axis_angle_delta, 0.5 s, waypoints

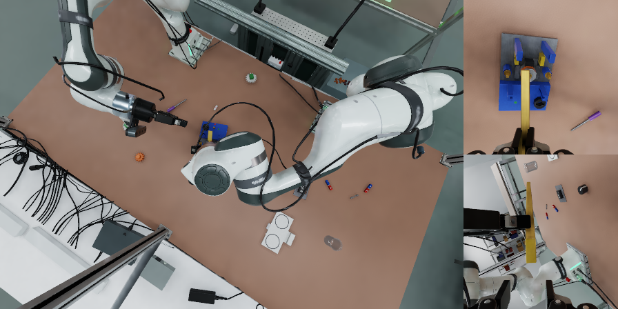R 482 -81 359, -28 92 -28, -30 -37 -88, 38. L 507 42 319, -25 -33 -91, 47 -86 18, 8. Camera 594 201 971, -16 -10 -98, -51 86 -1

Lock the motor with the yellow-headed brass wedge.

right gripper: 3.8
left position: -0.7 -2.9 0.4; rotation: -0.26 0.83 0.49 5.0; gripper: 0.0
